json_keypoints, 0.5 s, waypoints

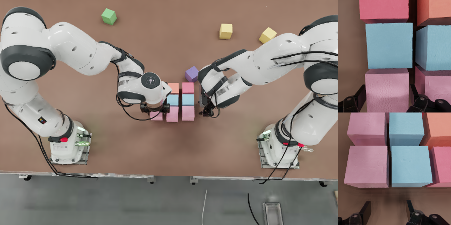R 146 -146 32, 0 40 -91, 100 1 1, 58. L 104 84 44, 0 -1 -100, 0 -100 1, 70. Camera -311 4 1156, 35 1 -94, 2 -100 -1
{"right": {"points": [145.7, -194.8, 141.3, 106.7, -146.8, 31.2, 185.0, -145.7, 31.8]}, "left": {"points": [104.5, 84.8, 163.7, 104.0, 39.3, 44.0, 104.1, 128.8, 43.4]}}

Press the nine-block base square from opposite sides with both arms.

{"right": {"points": [144.5, -186.7, 135.2, 104.6, -138.9, 25.3, 183.2, -137.7, 25.5]}, "left": {"points": [104.3, 84.7, 223.7, 103.1, 39.5, 103.9, 103.9, 128.5, 103.4]}}
